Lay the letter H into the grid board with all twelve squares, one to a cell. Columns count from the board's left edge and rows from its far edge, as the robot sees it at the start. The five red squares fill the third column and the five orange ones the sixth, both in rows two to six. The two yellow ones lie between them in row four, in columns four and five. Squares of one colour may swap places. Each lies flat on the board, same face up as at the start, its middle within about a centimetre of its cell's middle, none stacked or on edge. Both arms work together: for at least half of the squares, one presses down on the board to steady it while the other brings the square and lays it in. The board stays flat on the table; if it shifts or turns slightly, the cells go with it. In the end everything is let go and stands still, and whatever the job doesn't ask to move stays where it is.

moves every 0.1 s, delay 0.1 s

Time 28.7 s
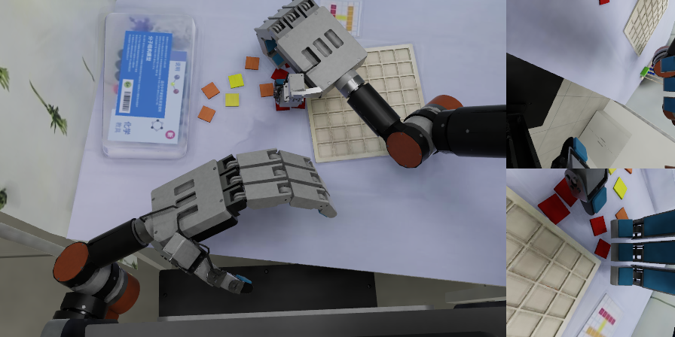C574 R510721362489599513510514402018e606656304 L504700275547582467565492576140e420694211

L513515511508505516500e514498522
L511515514508504516500e513497522
L508515516508503516500e513497522
L504515518508503516500e513496521
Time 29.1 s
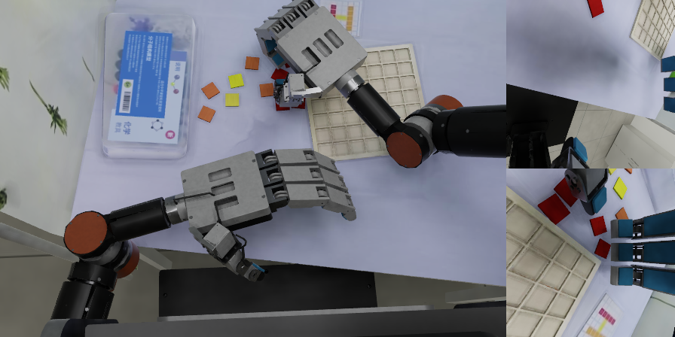C574 R510721362489599513510514402018e606656304 L508707281522594475571502571140e425693221

L502513519506501516500e513495520
L500511520505500515500e511495518
L498510520505500513500e510495517
L497508519505499512500e509495514
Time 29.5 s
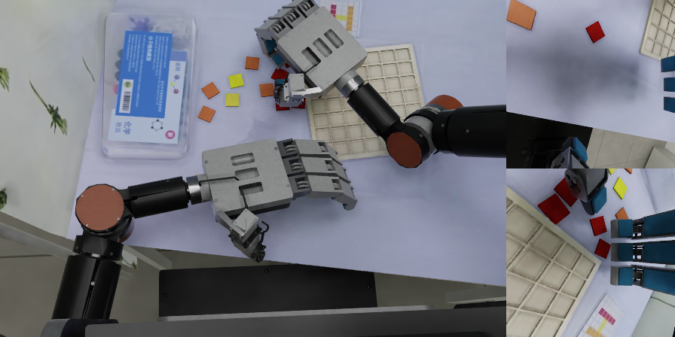C574 R510721362489599513510514402018e606656304 L508712288501598481570513570140e429691228

L496506516504499510500e507495511
L496503513503499508500e506496509
L497502510502499506500e504497506
L498501506501499503500e502498503
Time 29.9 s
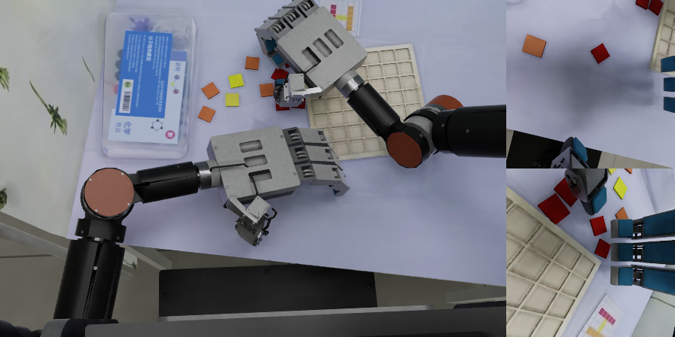C574 R510721362489599513510514402018e606656304 L506715295486598487566520572140e432689233

L499500502e501500501
hold
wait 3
L500504500e499501500
L501512500e497502499
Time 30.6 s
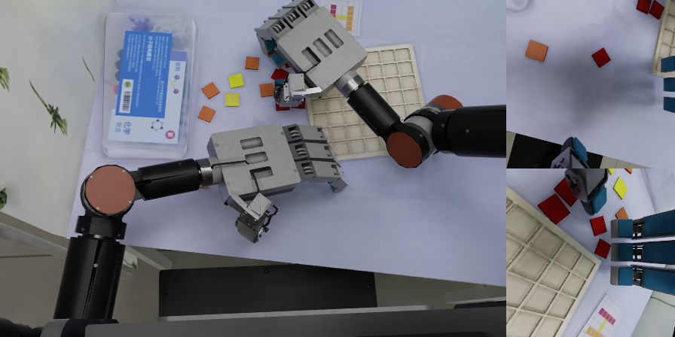C574 R510721362489599513510514402018e606656304 L506716296485598487566520573140e432689233

L500513500e496502499
L500506499e498501499
hold
hold
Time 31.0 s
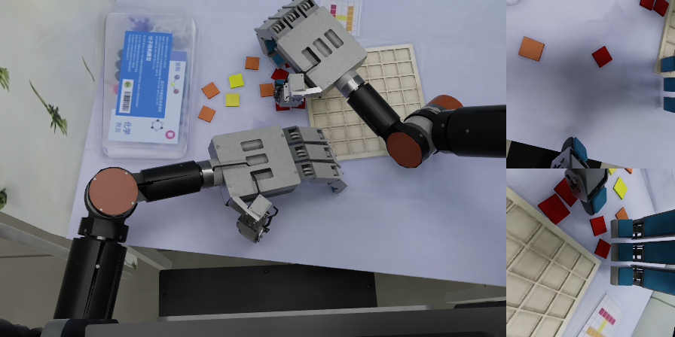C574 R510721362489599513510514402018e605656304 L506718296486598487566519573140e432689233

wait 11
R500500502501501499500e498500500
R499500507501504496500e492500499
R497499512501508493500e484499498
R495498514501510490500e478498496
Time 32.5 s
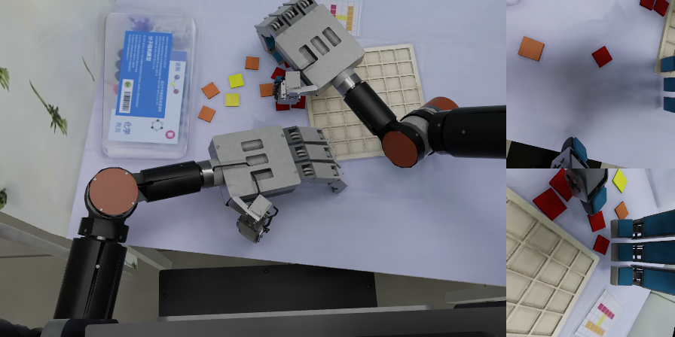C574 R510721364495599515506515401018e603655303 L506718296485598487566519573140e432689233

R495499512500510489500e475497495
R496499508499509489500e474495494
R496499504498508488500e475495494
R496498501497507489500e478495494
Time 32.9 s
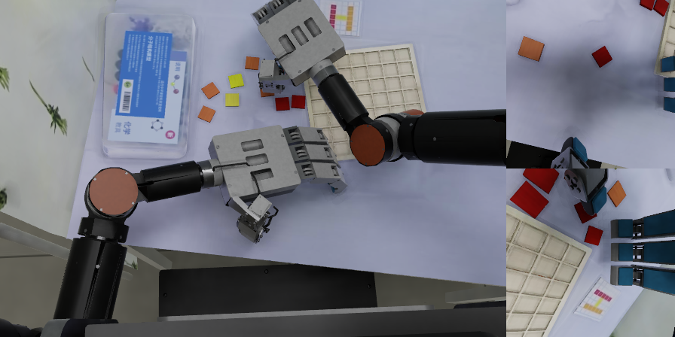C574 R509721370519597514493516402018e592654300 L506718296485598487566519573140e432689233

R496499498497505492500e483496495
R496499497498502496500e490497497
R498499498e497499499
hold
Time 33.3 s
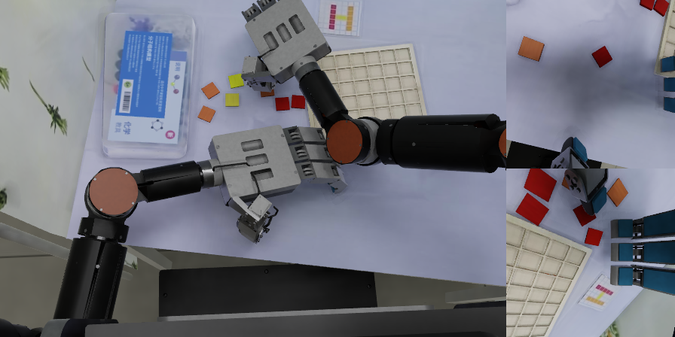C574 R508721369528596510490514401018e587653298 L506718296485598487566519573140e432689233

hold
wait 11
R502505502
R504510505
R503509503
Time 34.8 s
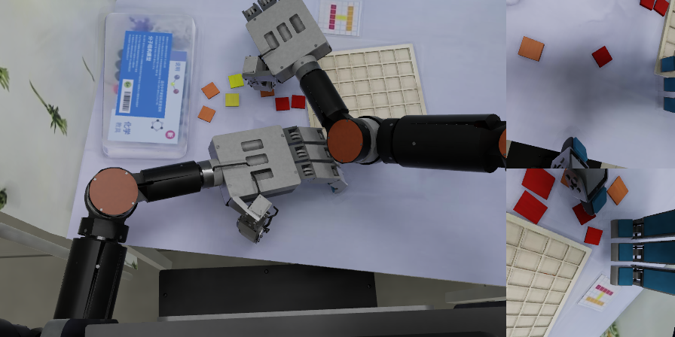C574 R508722370527596510490514401018e587653298 L506718296485598487566519573140e432689233

R500505500
R499503499
hold
R501500498
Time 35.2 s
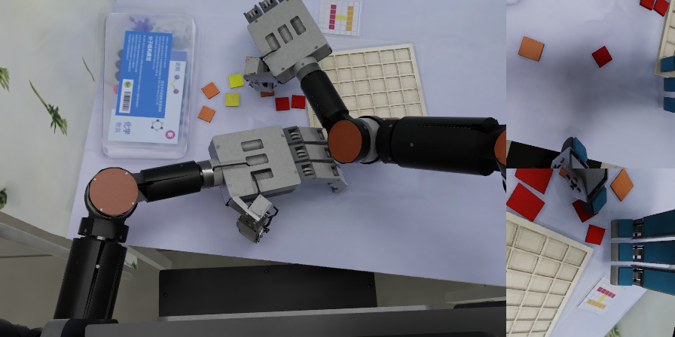C574 R509724370528596511490514402018e586654297 L506718296485598487566519573140e432689233

R503500497
R503501498500496500500
R502501497500493500500
R503500497500489500500
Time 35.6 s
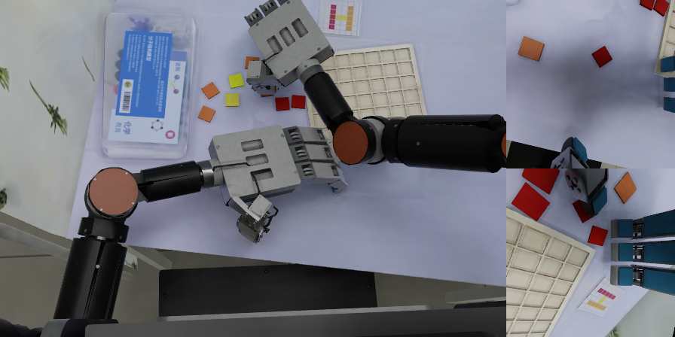C574 R509724369527596512495514401018e590653300 L506718296485598487566519573140e432689233

R502500496500485500500
R504499497501484499500
R504499496501484499500
R505500496501484499500
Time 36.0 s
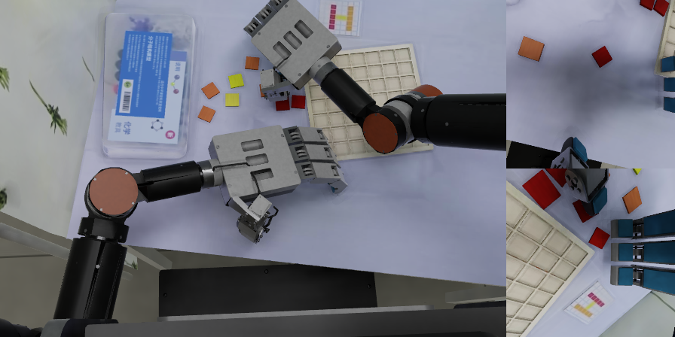C574 R510724366523596517517513402018e597648304 L506718296485598487566519573140e432689233

R504500497501485499500
R504499497501485499500
R504499495501484499500
R506500497501491499500
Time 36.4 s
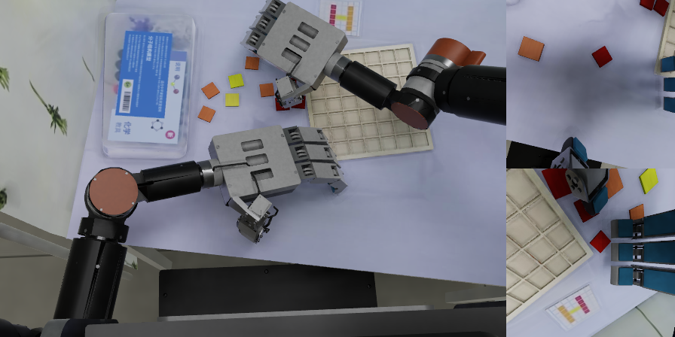C574 R511724363517596522540513409018e600643307 L506718296485598487566519573140e432689233

R506500498501497499500
R503500498
hold
hold
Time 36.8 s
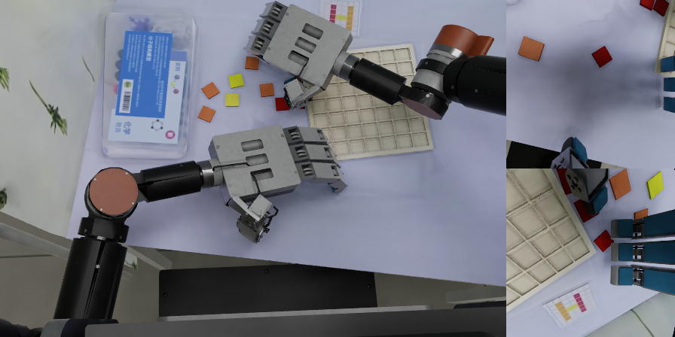C574 R513724363517596524545514412018e601641308 L506718296485598487566519573140e432689233

R500497500
R500494500
R499495501499504504500
R497497502498507507500
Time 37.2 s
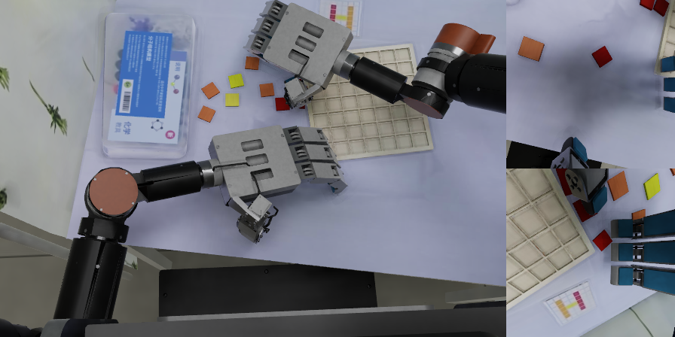C574 R512722363515596523543515411018e602641308 L506718296485598487566519573140e432689233

R498500500498506507500
R498500500498506506500
R498500500498506506500
R497500500499505506500
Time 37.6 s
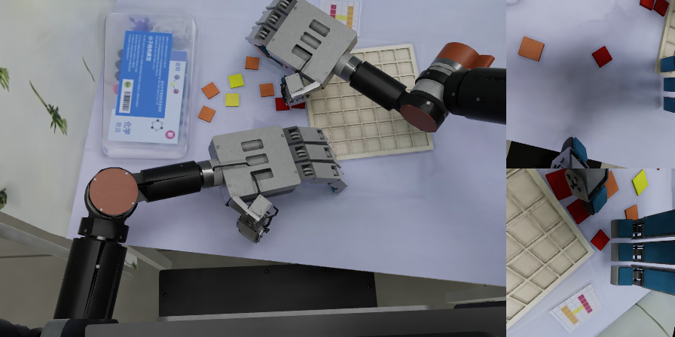C574 R511721363508598519532516407018e604645307 L506718296485598487566519573140e432689233

R498500500499504505500
R498500499498504505500
R498500500498505505500
R499500500499505505500
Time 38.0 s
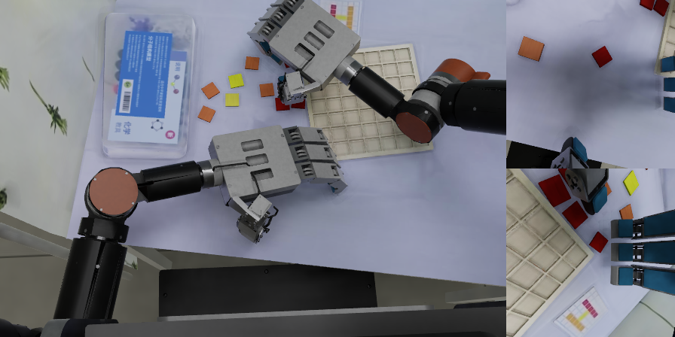C574 R510721364502599517526516405018e605648306 L506718296485598487566519573140e432689233

R498500500499504505500
R498500500498503503500
R498499500498503503500
R498499500499504505500
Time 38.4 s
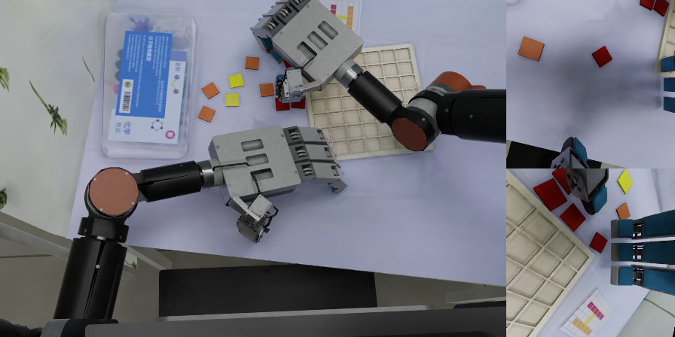C574 R510721364497599515519515403018e605651305 L506718296485598487566519573140e432689233

R498500500499505505500
R498500500499505505500
R498500499499503504500
hold
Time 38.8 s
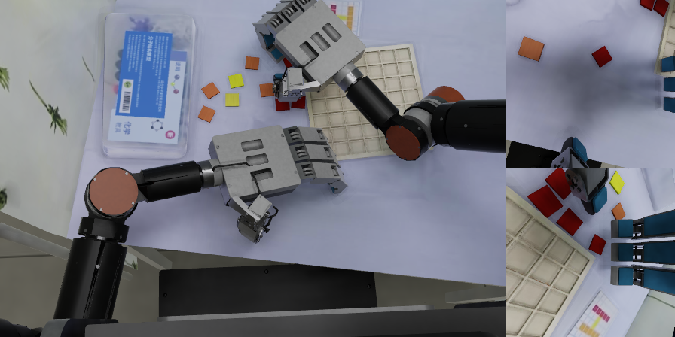C574 R509720364490599513511514402019e604655304 L506718296485598487566519573140e432689233

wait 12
L499501500e499500500
Le500500500
L499500499e500500500
Le500500500
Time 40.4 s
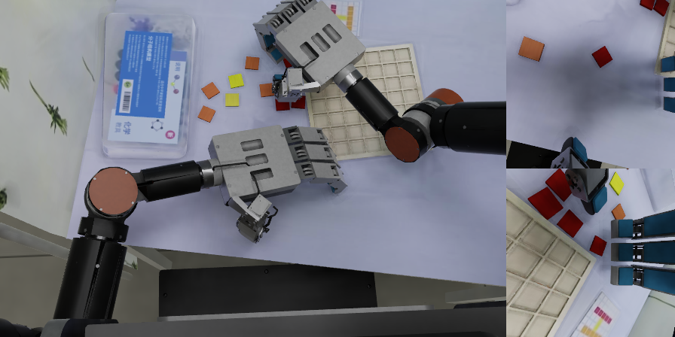C574 R509720364490599513510514402019e604655304 L506718296485598487566520573141e432689233

hold
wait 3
R501505499500498498500
R502511497500497497500
R502509497500497497500
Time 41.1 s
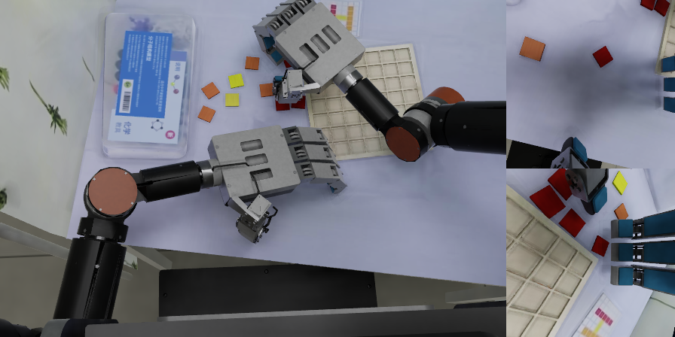C574 R509722363491599513512514402019e604655303 L506718296485598487566520573141e432689233

R501506499
R501504501
R504502500
R508501500
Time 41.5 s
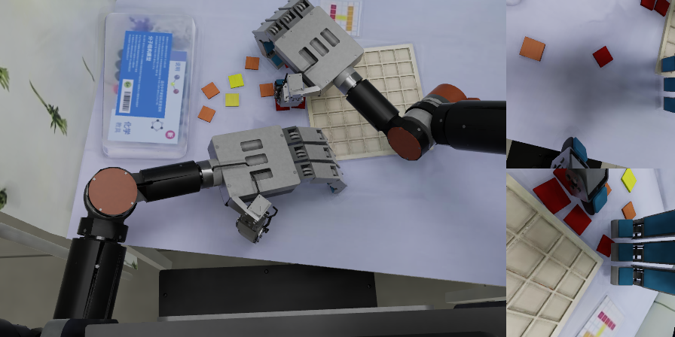C574 R510725363493599513515513402018e604655303 L506718296485598487566520573141e432689233

R507500501
R504500501
R502499500
R502498500
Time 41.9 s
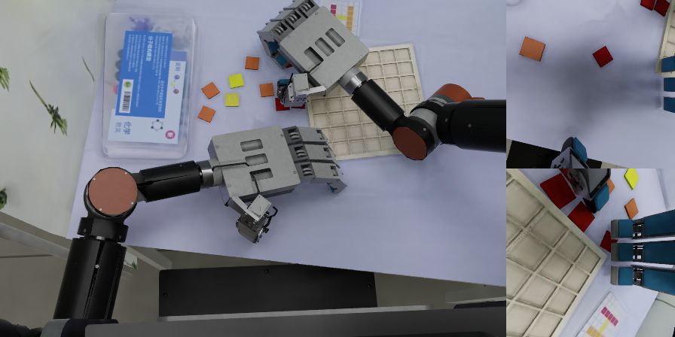C574 R512724363493599512515513402018e605655304 L506718296485598487566520573141e432689233

R501496500
R501494501
R502493501
R504492501
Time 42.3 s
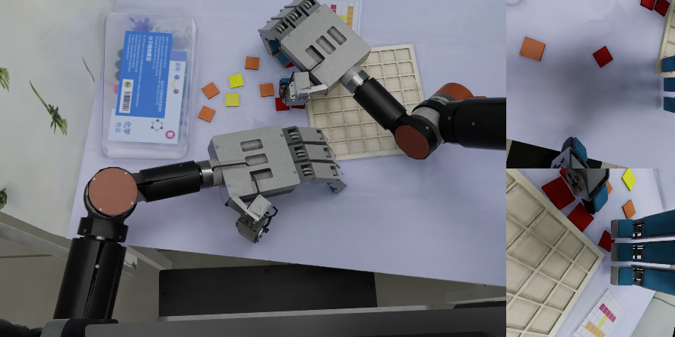C574 R512722363493599513515514402018e607653305 L506718296485598487566520573141e432689233

R505493501
R506494501
R506495501
R507496501
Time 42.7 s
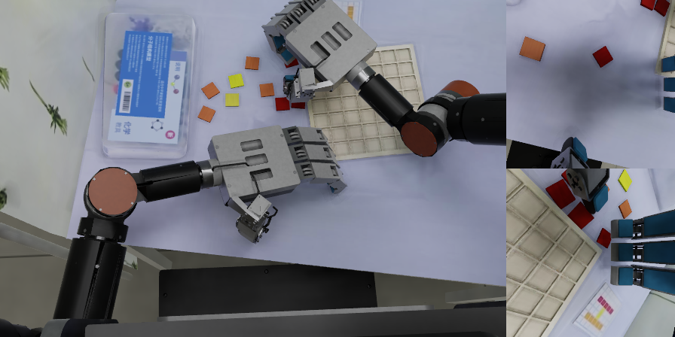C574 R515719363493599512515513402018e610651306 L506718296485598487566520573141e432689233

R507497501
R507498501
R506499501
R506500501
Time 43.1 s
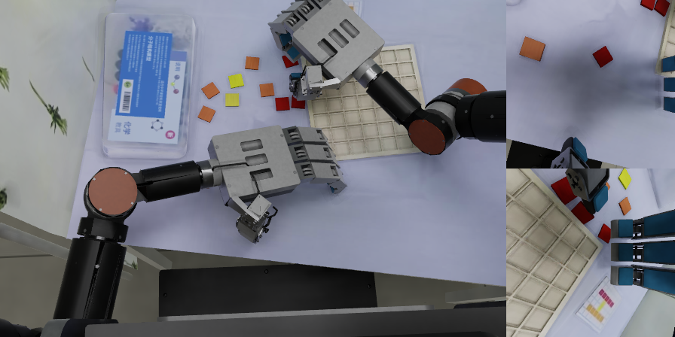C574 R517718364493599512515513402018e613650307 L506718296485598487566520573141e432689233

R504500500
hold
R500499500
R500498500
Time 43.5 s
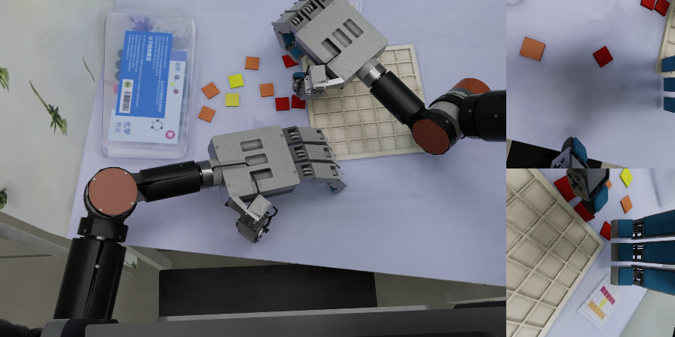C574 R518718364493599513515514402018e614650307 L506718296485598487566520573141e432689233

R500496501
R500495501
R501497498499502500512
R502500495498503499512
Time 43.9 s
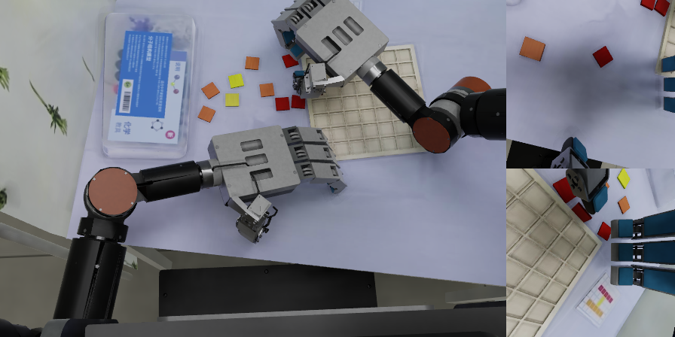C574 R518717364493599512514513402021e614649308 L506718296485598487566520573141e432689233

R501501494497503498505
R501501495498503499500
R501500496498502499500
R501501497e498494502
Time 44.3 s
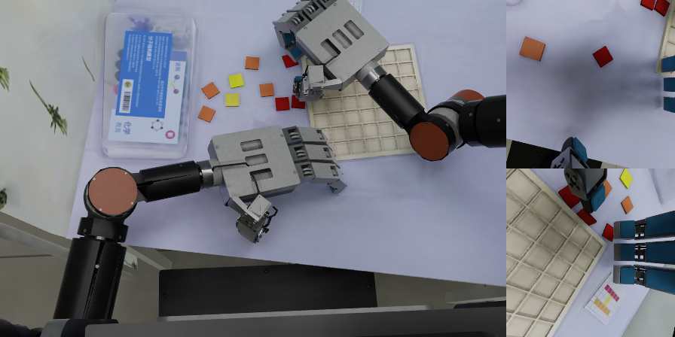C574 R519717362496599510510510401027e615649308 L506718296485598487566520573141e432689233

R501499498499501500500
R501500497499502499500
R500500497498502499500
R500500497
